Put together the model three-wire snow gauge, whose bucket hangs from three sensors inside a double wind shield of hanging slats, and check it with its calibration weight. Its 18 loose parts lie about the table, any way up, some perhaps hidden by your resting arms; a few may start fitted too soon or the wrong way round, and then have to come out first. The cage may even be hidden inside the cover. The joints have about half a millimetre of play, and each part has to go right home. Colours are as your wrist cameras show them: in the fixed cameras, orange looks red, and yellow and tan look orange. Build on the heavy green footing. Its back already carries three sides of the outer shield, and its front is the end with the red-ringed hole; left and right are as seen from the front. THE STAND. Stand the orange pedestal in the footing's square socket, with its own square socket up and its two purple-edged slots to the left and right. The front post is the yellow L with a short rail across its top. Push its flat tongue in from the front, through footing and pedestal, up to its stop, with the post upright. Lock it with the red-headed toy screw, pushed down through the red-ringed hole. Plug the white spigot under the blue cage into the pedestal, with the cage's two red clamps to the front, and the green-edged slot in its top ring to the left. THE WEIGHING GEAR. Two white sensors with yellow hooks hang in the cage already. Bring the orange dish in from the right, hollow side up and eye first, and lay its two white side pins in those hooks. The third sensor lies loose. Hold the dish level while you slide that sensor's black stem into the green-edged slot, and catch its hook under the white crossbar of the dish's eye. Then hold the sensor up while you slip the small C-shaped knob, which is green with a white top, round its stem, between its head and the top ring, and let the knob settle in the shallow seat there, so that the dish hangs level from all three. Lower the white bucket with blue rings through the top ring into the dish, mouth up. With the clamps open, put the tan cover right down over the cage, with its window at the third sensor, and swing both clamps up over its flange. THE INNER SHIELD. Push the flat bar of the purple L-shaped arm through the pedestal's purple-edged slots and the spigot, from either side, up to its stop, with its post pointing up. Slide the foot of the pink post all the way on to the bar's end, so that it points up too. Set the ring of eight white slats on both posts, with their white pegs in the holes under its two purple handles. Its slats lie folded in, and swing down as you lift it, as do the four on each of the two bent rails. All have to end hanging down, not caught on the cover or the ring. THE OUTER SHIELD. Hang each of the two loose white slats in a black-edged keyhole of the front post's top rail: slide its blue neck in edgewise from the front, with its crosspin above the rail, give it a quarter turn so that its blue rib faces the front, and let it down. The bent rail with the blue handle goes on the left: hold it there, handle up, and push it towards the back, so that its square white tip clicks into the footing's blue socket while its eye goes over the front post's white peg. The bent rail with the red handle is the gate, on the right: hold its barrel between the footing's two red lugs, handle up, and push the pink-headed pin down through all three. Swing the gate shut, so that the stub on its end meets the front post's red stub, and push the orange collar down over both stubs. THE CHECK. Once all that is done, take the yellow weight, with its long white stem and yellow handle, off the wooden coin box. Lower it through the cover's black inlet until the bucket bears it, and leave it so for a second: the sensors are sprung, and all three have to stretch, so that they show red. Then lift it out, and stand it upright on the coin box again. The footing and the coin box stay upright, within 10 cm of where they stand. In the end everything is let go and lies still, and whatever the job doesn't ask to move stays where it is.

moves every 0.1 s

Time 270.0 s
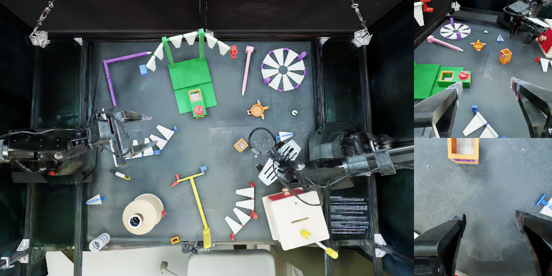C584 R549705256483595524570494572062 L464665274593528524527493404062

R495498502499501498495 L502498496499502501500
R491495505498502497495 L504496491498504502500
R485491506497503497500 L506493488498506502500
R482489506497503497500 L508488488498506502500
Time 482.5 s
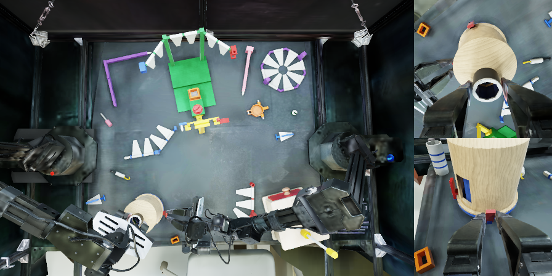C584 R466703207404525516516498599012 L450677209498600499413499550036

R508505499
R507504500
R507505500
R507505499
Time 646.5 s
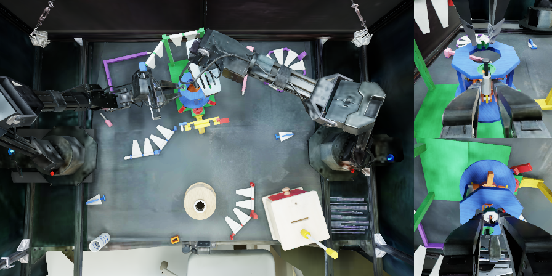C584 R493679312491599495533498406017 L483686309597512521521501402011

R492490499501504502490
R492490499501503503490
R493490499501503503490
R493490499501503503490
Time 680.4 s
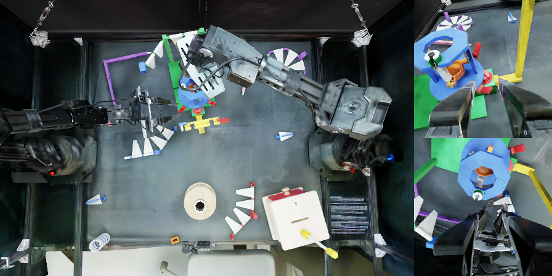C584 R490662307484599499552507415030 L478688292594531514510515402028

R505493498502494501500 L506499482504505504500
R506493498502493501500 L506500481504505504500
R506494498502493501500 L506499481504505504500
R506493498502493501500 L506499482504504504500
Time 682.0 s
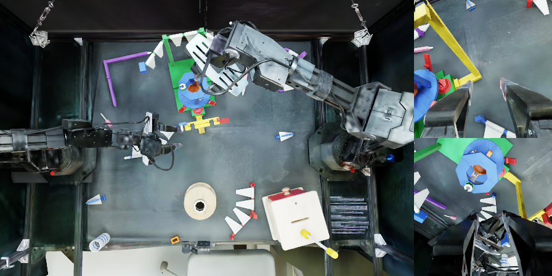C584 R497653304480598502573516434030 L481689270587549502487527405035

R506497498503493500500 L499498481503505504500
R505498498502494500500 L499498480503505503500
R505498497502494500500 L499498481503505503500
R504500497502495500500 L500498485502504502500
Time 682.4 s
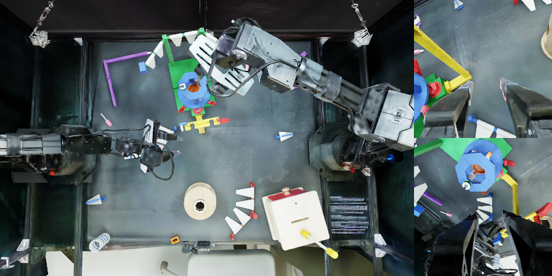C584 R500651303479598503578519440030 L480689263584554499480529407035

R504499498502495500500 L499497486502504503506
R504498497502494500500 L498497484502505503506
R505498497502494500500 L496498481502505503500
R505499497502494500500 L496498480502505503500
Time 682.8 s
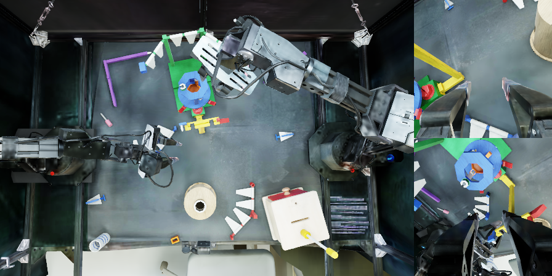C584 R501649303478597504581521446030 L479689258582558496474530408040

R505499497502494500500 L496498481502505503500
R505499497502493500500 L496498482502505504500
R505499497503493500500 L496497482502506503500
R504500498502495500500 L497497484502505502500
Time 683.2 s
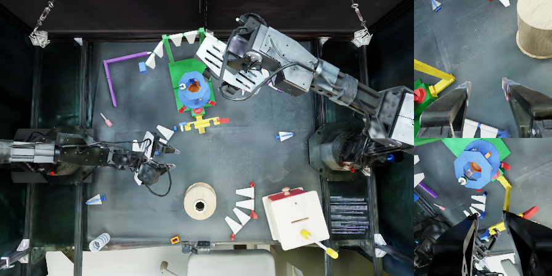C584 R503647302477597505585523452030 L478689253579561493468531410040

R504500497502495500500 L496497485502505502500
R504501497502494499500 L495498484502505503500
R504500497502494499500 L494498482502506503500
R505501497502494499500 L493497482502506503500
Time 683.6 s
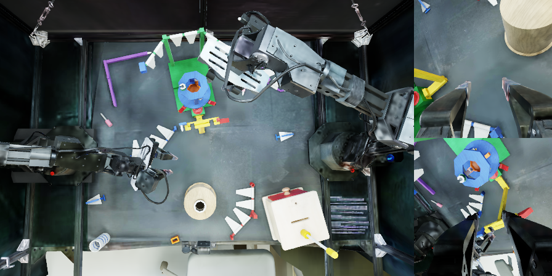C584 R505646301476597505587524458030 L475689248576564490462532413040

R505500496503493500500 L493497482502506504500
R505500496503493500500 L493497482501505504500
R504500496503494500500 L493498482501506503500
R503502497502495499500 L494498485501505503500
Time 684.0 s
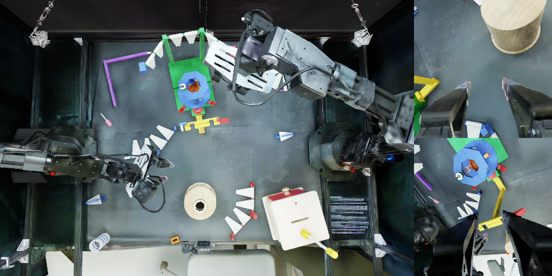C584 R507644300475596507590526464030 L473689242572568487456531416040

R503502497502494499500 L494498486501505503506
R504503497502494499500 L492497484501505503506
R505501497502494500500 L491497483501505503500
R505501497503493500500 L491497483501506503500
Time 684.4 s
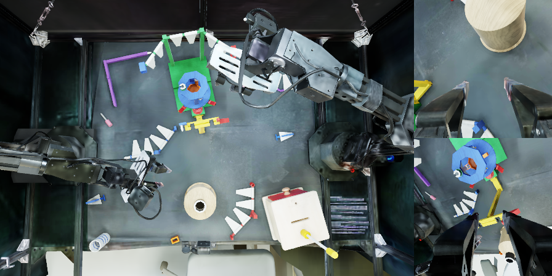C584 R509643299474596507592527470030 L470688239569571485451531418045

R504501497503493499500 L491497484501506503500
R504502497502494499500 L490498483501506503500
R505503497502494499500 L490498483501506503500
R503503497502495499500 L493498486502505502500
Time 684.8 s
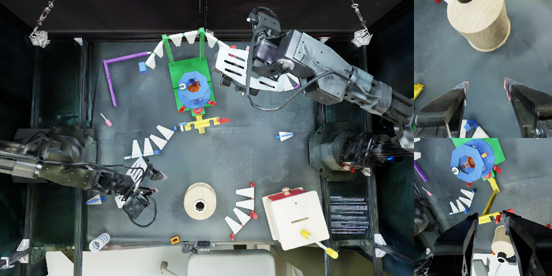C584 R512642298473596508593528478030 L466688233565574481444530423045

R503503497502494499500 L492498487502505503500
R503503497502494499500 L491497486502505503500
R504503497502493500500 L489497486501506503500
R504503497503493500500 L488497485501506503500
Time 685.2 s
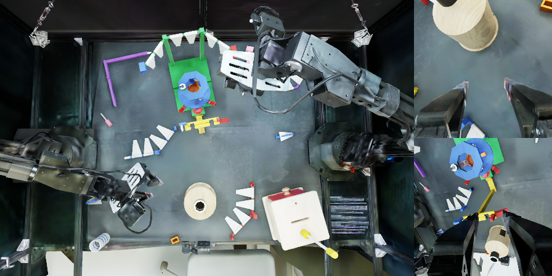C584 R514641298472596509594529485030 L463688229561577479439529426045

R504502497503494499500 L489497485501506503500
R504503497503494499500 L488497484502507503500
R504504497502493499500 L488497485502506503500
R503504498502494499500 L491498489501505502500
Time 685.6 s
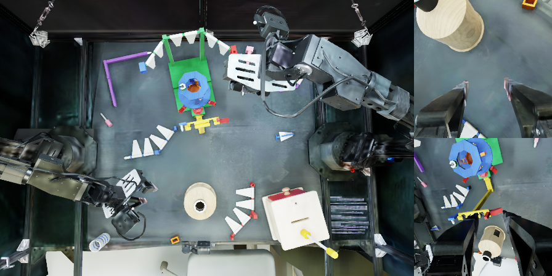C584 R516639297471595510595530493030 L458687225556579477433527431045

R503504498502495499500 L491498489501505502505
R503504498502494499500 L489498489501506503505
R504504498503493499500 L487498486502507503500
R504505498503493499500 L487498486501507503500
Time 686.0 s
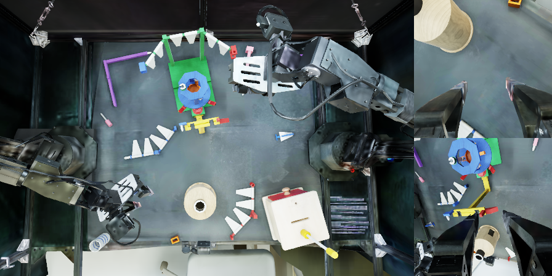C584 R518639296470595511595531500030 L455687222552581475428526435049

R504504497503494499500 L487498486502507503500
R505505497502494499500 L487498487502506503500
R504505498502494498500 L487498487502506503500
R504505498502493499500 L488498486501507503500
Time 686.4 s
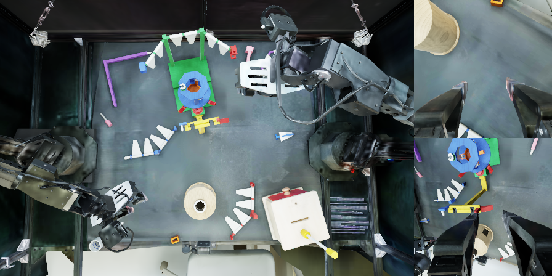C584 R521638295468594512595531507030 L450687218547584473423524441049

R505506498503493498500 L488498486501507504500
R505505498503493499500 L488498486501507504500
R505505498503493499500 L487499486502507504500
R504505498503493499500 L487499485502507503500
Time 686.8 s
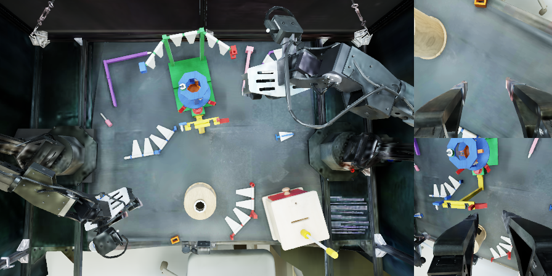C584 R524637294467594513594531516030 L446686214542586471418522447049

R504506498503493498500 L486499485502508503500
R502507499502494498500 L489499488501506503500
R503507498502494498500 L490499488502506503500
R504507498503494499500 L489499487502507503500
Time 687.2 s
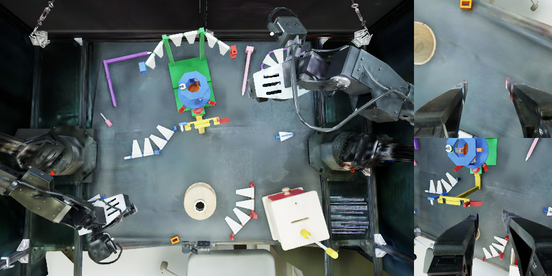C584 R526636293466593514592530523030 L442686210537588470414520452049

R504507497503493499500 L487500485502508504500
R504507497503492498500 L488501485502508504500
R504507497503492498500 L487502485502508504500
R504507497503493498500 L487502485502508504500
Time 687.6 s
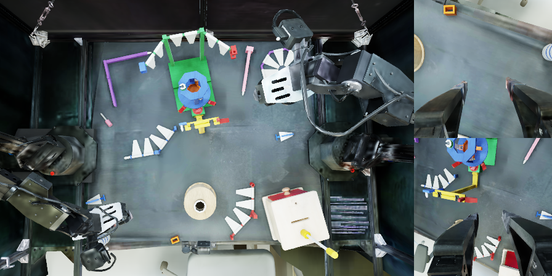C584 R529636292465593515590529531030 L439686206532590469411517459049

R501507498502495498500 L490501489502506503500
R501508499502495498500 L490501489502506503500
R502508499503494498500 L489501488502507503500
R504507498503493498500 L487501487502508503500
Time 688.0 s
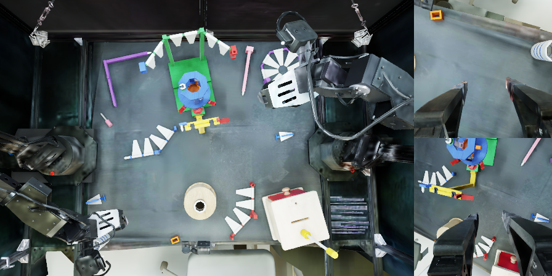C584 R532635291464592516588528538030 L435686202526591468407515466049

R504508498503492498500 L486501486502508504500
R504508497503492498500 L485501486503508504500
R504508498503493498500 L485501487503508504500
R500508499502495498500 L489500490502506503500
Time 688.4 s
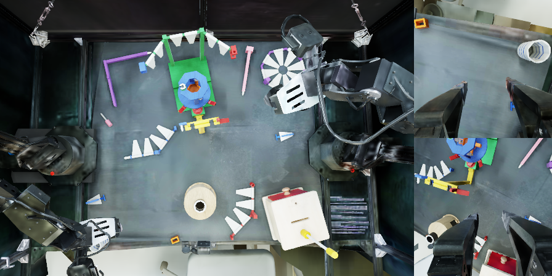C584 R535635290462591517584526547030 L430686198520593468404511474049

R500509499502495498500 L489501491502506503500
R502510498503493498500 L487501490502506503500
R503509498503493498500 L485501488502508503500
R503509498503493498500 L484501488502508503500
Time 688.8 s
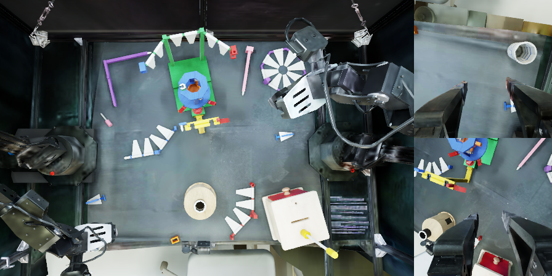C584 R537635289461590518581525553030 L426686196515594469402509480049

R503510498503493497500 L484501488502508504500
R503509498503492497500 L484500488503508504500
R500509499502494497500 L488500491502506503500
R500509499502495498500 L487500492502506503500
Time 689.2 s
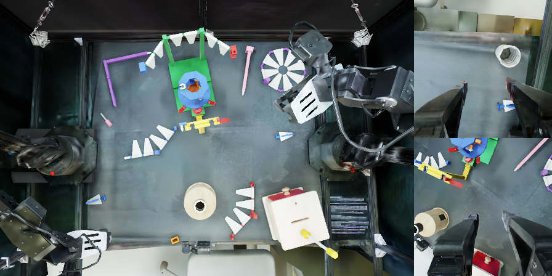C584 R540635288460590518577522560030 L422686192510595470401506487049

R501510499502494498500 L486500491502507503500
R502510499503493498500 L483500490502508503500
R502511499503493497500 L482501490502509503500
R503510499503493497500 L482500490502509504500
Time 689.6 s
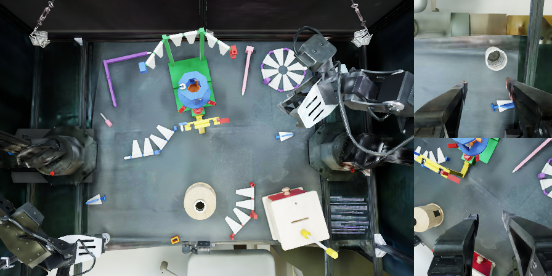C584 R542636287459589519572519566030 L417686190504596471400503495049

R503510499503493497500 L483500491503508504500
R500509499502495498500 L488500493502506503500
R502511499503494498500 L493500495501504501500
R504512498505491497500 L497501497
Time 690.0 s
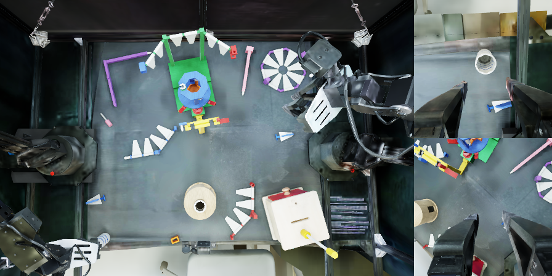C584 R545636286457588520567516572030 L414686188500596472400500500049

R506511498505490497500 L498501498
R505512498505490497500 L498501498
R504512498504491497500 L498501498
R502512499503492497500 L498500498
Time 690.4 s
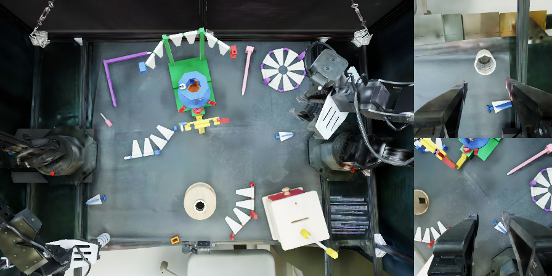C584 R549637285455587521559510580030 L414686188500596472400500501049

R502512499503493497500
R502512500503494497500
R501511499503494497500
R500511500502495497500
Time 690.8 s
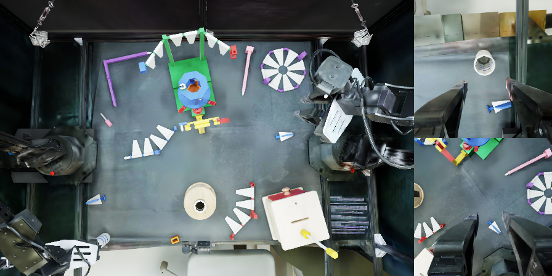C584 R552638284454586522553506585030 L413686188500596473400500501049

R498511500501496497500
R498511501501496497500
R498511501502496497500
R498511501502496497500
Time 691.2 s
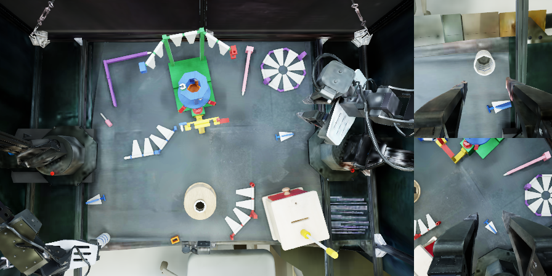C584 R553639283453585523550504587030 L413686188500596473400500501049

R498511501501496496500
R497511500501496497500
R498511500501496497500
R498511500501496497500
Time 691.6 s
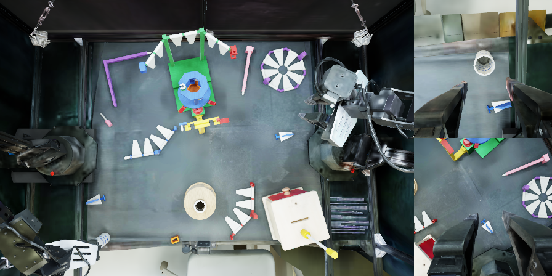C584 R555639283452585524545501589030 L413686188500596472400500501049

R498511500501496497500
R498511501501496496500
R498511501502496496500
R497511501501496496500
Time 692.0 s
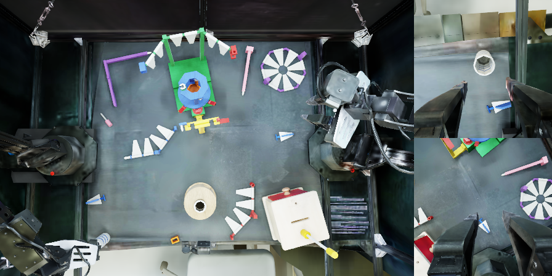C584 R556640283452584524542498591030 L413686188500596472400500501049

R496511501500497497500
R495510501499498497500
R494509501
R494509502499500497500
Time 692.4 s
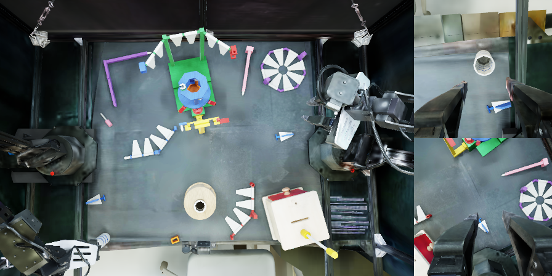C584 R556641282451584524540497592030 L413686188500596472400500501049

R494509502499500497500
R495508502
R497504501
R499503500
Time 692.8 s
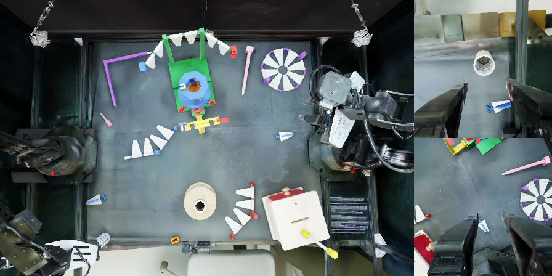C584 R555642283453585523540497592030 L413686188500596472400500501049

R499501500
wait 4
L500510498500499500500
L500517494500498500500
L499521495
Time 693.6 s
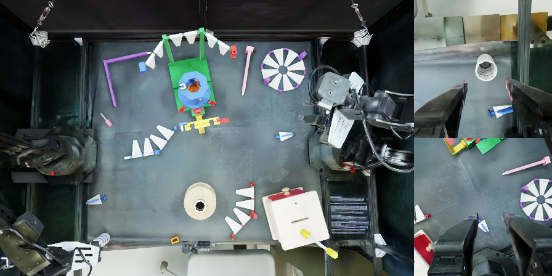C584 R555643283453585523539497592030 L414688185501596471400501501049

L498519500
L498516501
L498515501501498501500
L497514501
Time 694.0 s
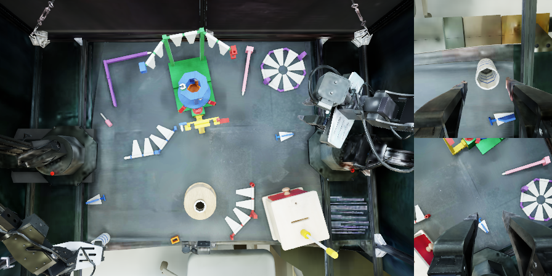C584 R555643283453585523539497592030 L414693184501596471400501500049

L498511503
L498511503
L498511503
L497512503
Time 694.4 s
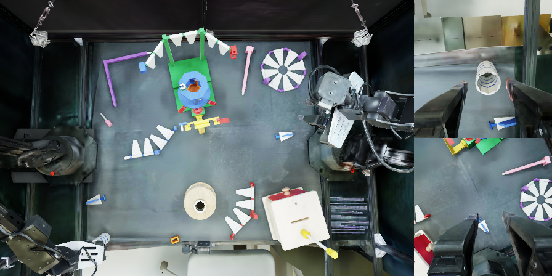C584 R555643283453585523539497592030 L414695183501596471400501500049

L497512503
L497508504
L498506504
L498504505
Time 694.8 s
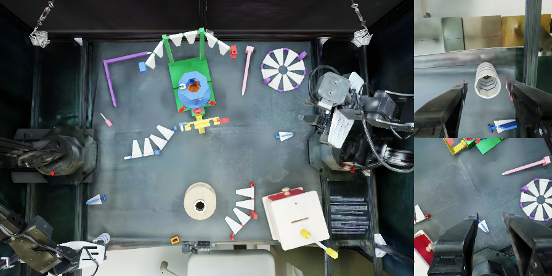C584 R555643283453585523539497592030 L414697183501596471400501500050

L498504505
L498504505
L498504505
L499503503
L499501502
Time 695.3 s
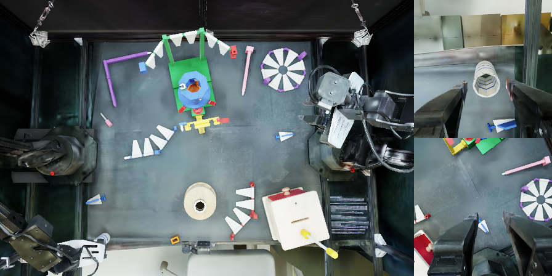C584 R555643283453585523539497592030 L413698184501596472400500500050

hold
hold
hold
hold
L500500500500500500460
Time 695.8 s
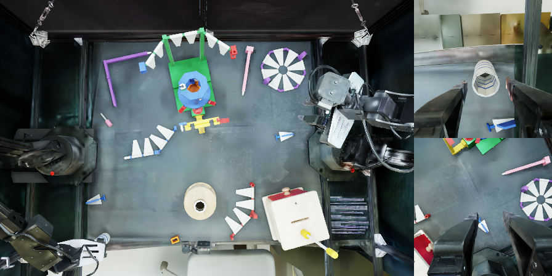C584 R555643283453585523539497592030 L413698184500596472400500499043

L500500500500500500460
L500500500500500500464
L500500500500500500465
L500500500500500500465
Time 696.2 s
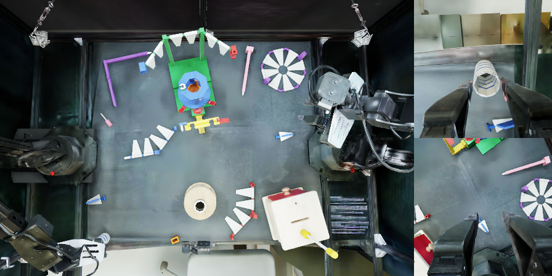C584 R555643283453585523539497592030 L413698184500596472400500499036

L500500500500500500465
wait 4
L501486500
L501471500
L515460501499495499490
L529458503498489499490
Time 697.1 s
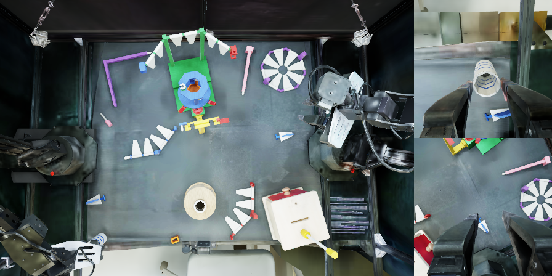C584 R555643283453585523539497592030 L414690186500597474400499496036

L540466508498485499490
L543474511498484499490
L540479512498485499490
L538481514498485498490
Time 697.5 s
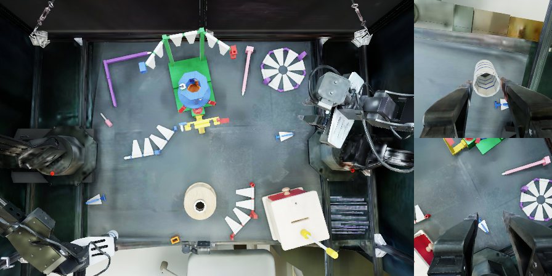C584 R555643283453585523539497592030 L427683191504597474403498478036

L538481516498485498490
L538480516499485498490
L537480519499485498490
L536481522499485498490
